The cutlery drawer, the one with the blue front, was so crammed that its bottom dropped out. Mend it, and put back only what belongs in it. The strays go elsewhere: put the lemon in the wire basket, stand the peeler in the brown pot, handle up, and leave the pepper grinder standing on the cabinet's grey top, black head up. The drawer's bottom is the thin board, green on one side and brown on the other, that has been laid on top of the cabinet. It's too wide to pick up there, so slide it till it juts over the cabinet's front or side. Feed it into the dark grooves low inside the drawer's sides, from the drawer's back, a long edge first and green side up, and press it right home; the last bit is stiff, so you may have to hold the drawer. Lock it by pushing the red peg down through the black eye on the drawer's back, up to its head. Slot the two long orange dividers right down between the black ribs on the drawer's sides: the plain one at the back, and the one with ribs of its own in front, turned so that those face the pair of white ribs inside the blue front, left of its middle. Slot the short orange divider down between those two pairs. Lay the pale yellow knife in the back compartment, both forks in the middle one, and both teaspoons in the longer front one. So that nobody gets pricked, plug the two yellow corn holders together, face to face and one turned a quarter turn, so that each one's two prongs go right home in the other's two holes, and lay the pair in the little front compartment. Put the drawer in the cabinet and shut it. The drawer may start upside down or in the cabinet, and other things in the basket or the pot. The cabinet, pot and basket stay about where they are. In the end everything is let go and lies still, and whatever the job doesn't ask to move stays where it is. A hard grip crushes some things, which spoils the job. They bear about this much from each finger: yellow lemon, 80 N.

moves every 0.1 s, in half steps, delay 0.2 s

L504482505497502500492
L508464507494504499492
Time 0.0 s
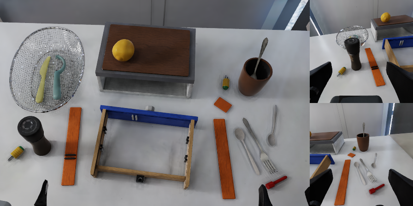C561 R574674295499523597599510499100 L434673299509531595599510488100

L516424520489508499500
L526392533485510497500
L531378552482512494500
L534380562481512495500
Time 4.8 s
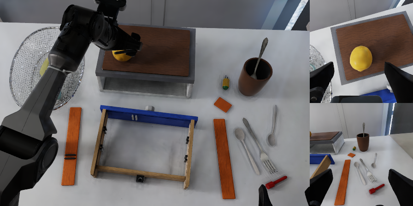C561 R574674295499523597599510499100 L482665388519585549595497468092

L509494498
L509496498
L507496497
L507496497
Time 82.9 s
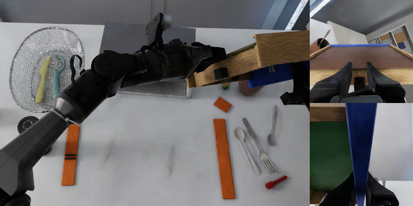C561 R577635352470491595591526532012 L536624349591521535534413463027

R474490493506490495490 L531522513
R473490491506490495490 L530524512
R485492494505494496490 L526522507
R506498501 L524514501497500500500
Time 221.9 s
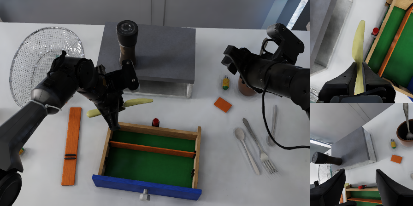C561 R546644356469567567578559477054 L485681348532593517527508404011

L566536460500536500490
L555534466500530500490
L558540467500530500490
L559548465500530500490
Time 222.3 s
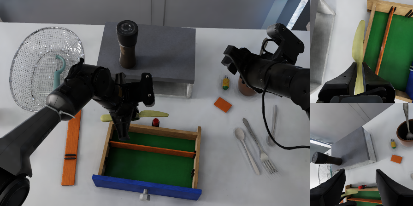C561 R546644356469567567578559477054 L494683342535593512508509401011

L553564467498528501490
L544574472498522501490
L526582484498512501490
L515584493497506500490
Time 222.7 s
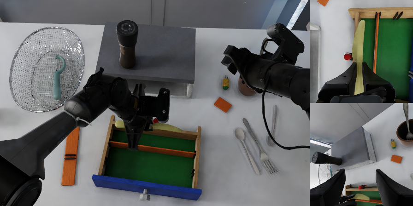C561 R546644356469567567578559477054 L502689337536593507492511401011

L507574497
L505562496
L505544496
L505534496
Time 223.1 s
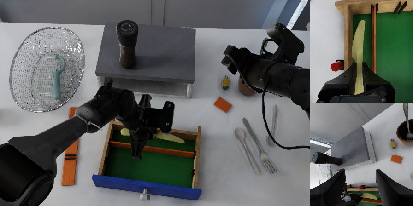C561 R546644356469567567578559477054 L504700336535593505487510401011

L503524495
L502520493
L502518493
L502518493
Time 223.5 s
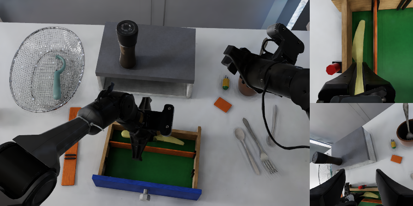C561 R546644356469567567578559477054 L504703336536593505487511401011

L502518493497500500514
L502518493497500500508
L502516493
L502516493
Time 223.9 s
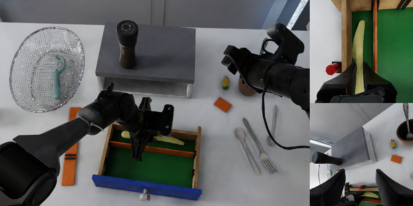C561 R546644356469567567578559477054 L504703336536593506487511401016

L502516493
L502516493
L502516493
L498500494
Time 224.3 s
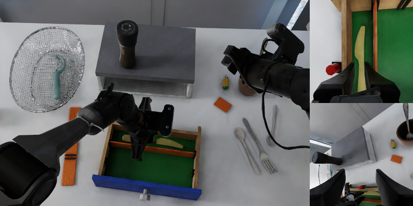C561 R546644356469567567578559477054 L504703336536593506487511401018

L495480494
L487448493498498501500
L478418492498496501500
L467414493498488501500
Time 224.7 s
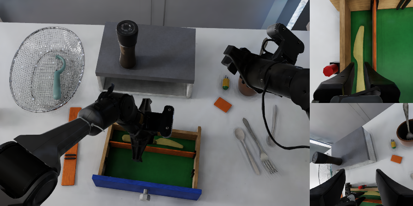C561 R546644356469567567578559477054 L504703335536593505487510401018

L461422496497480503500
L453448496494470505500
L447472491491462505500
L442490488488456507500
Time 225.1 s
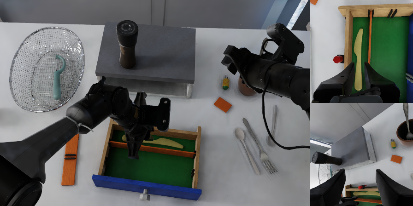C561 R546644356469567567578559477054 L501691333536593506493509401018

L438500486488452507500
L437504489488450507500
L437502489488450507500
L440500492491450508500
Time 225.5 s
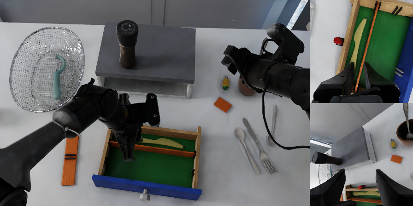C561 R546644356469567567578559477054 L494690331531595507516502401018

L441500494492450506500
L441500494492450506535
L439500495492450506535
L439502495492448506521
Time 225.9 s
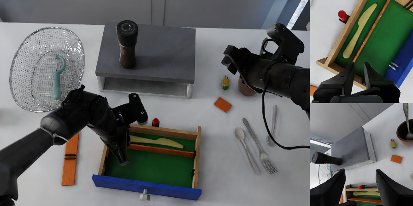C561 R546644356469567567578559477054 L486691328525597508542497409025

L440502492492450506500
L438502490491450508500
L438500490491450508500
L439500488491450508500
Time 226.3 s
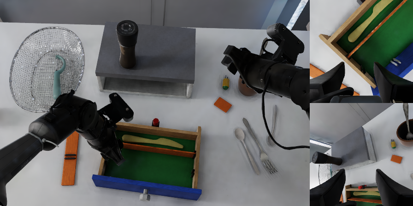C561 R546644356469567567578559477054 L478692326519598509565494424053

L438502486489450509500
L438504483489450509500
L436504484489450509500
L437502482489450509500
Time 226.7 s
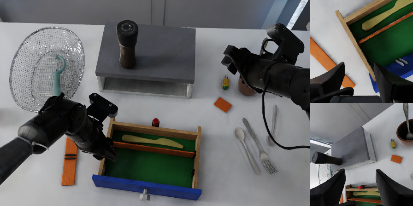C561 R546644356469567567578559477054 L470692325514599509583493445053

L437502482489450509500
L438502483488452507500
L443502484488456507500
L454500488491466508500
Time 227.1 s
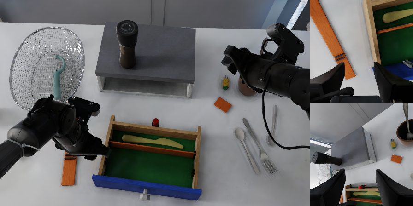C561 R546644356469567567578559477054 L462693323508600506595494470053

L460500488493472508500
L464500490495476507500
L466498489494478505500
L468498489495480504500
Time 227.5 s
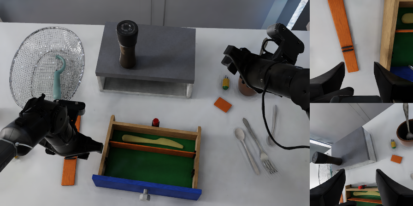C561 R546644356469567567578559477054 L456694322505600502599495488053

L473498491495484504500
L473498491497484505500
L473498491497482505500
L477498490497486505500
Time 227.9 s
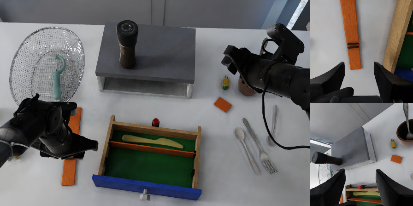C561 R546644356469567567578559477054 L453694321504600501600496498053

L482498494498492504500
L486496496
L486496496
L486496496
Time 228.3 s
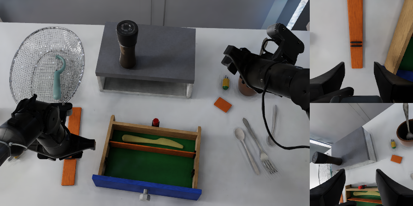C561 R546644356469567567578559477054 L451694321503600500600497503053

L488496497
L488496497
L488496497
L488496497
L488496497
L490496498
L495498497
hold
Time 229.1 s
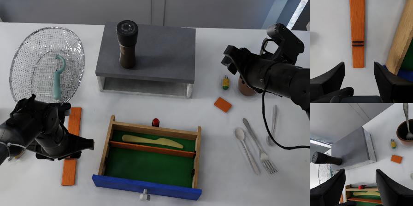C561 R546645356469567567578559477054 L450694320502600500600498504053

hold
hold
R491504495502494499472 L499512498
R481508492503488497472 L500524500
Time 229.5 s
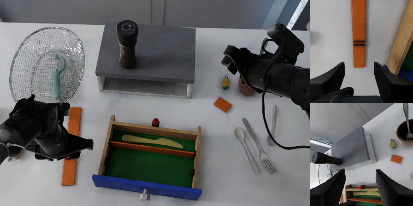C561 R546645356469567567578559477054 L450694320502600500600498504053

R459518484503476495484 L498550501
R440520476505464493500 L499574506
R426524472507456492500 L499586508
R423526472507454492500 L500586510502500499500
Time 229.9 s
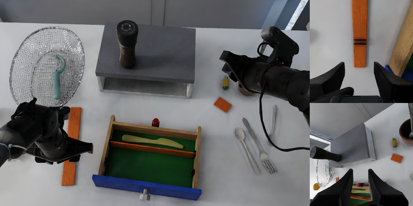C561 R543647354466568565581556484027 L449698319501600498600499505053

R422530470507452492500 L503572510
R422534470504452492500 L503558510
R423536467504452492500 L505540509
R423538464502452490500 L505528506
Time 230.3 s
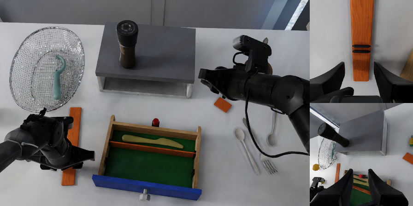C561 R531651349453567557585552508027 L448711319500600498600500505053

R423538464502452490500 L505516506
R423536464502452490500 L504514505
R423534464504452492500 L505514503
R423528467505452493500 L504514502
